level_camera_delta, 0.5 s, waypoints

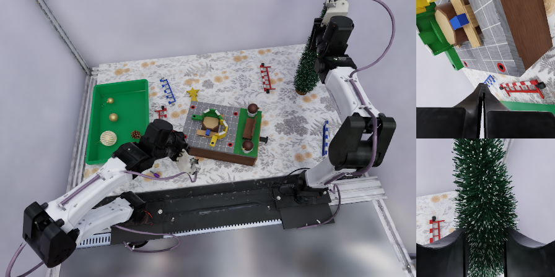R 386 564 696, 23 18 96, 97 -15 -20, 33. L -108 726 386, 53 69 50, -51 73 -46, 0. Camera 881, -2 89 46, 100 2 0

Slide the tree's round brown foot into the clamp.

R499484498500499500467 L500500500
